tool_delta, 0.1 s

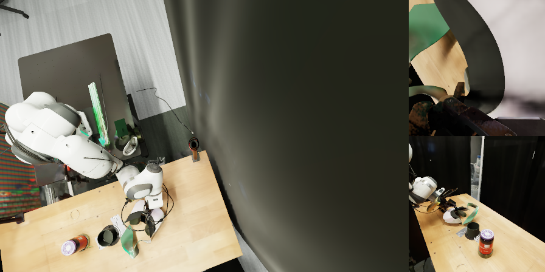R -283 1213 -135, -16 71 -68, 37 68 63, 87. Camera 1258, 0 97 24, 100 0 0

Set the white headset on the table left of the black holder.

R501498491500500500501
